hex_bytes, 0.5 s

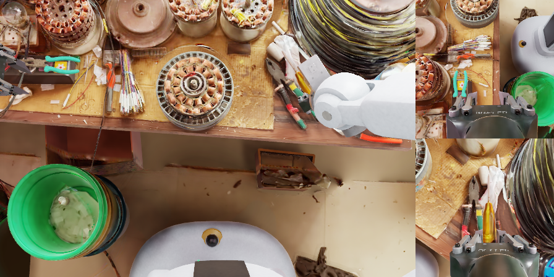R 240 1101 315, 4 94 33, 83 -21 52, 27. L -376 986 305, 31 95 -1, -3 0 -100, 44. Camera 1583, 0 98 19, 100 0 0

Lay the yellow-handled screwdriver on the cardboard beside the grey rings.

90A4757E475B767A56FFF8008008008008008008EE
